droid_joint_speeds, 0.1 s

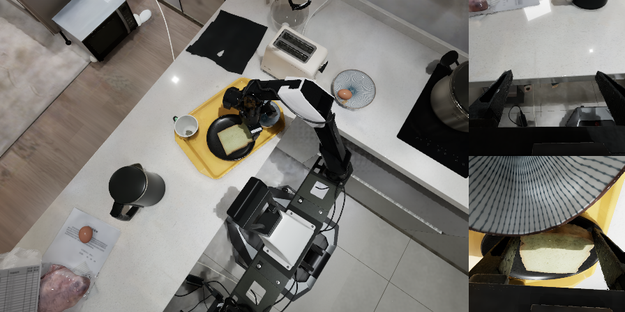R joints 13 103 -89 56 5 131, 339 -244 43, -8 14 -99, -87 48 14, 81. L joints 3 1 -2 1 -2 3, 143 332 112, 91 0 -42, -2 -100 -3, 101. Camera 207 29 911, 13 -18 -98, -80 -59 0

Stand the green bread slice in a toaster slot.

[0.00, 0.01, -0.02, 0.03, 0.01, -0.03, 0.00, 0.00, 0.00, 0.00, 0.00, 0.00, 0.00, 0.00]
